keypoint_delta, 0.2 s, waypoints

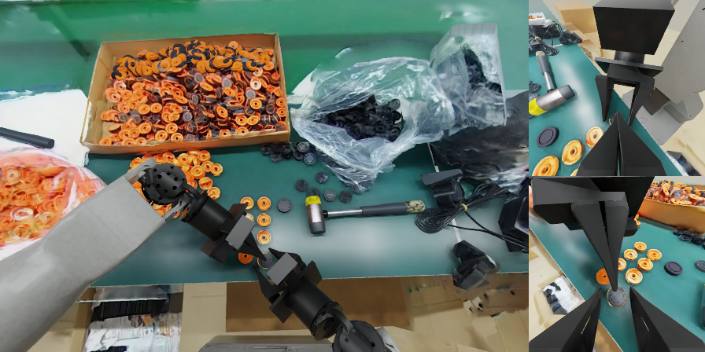R 4 529 54, -62 49 62, 71 0 70, 41. L -6 500 61, 73 49 -48, -54 -1 -84, 0. Camera 547, 0 92 40, 100 0 0

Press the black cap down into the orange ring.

R517493482496500497502501503 L478488514499502502498502502
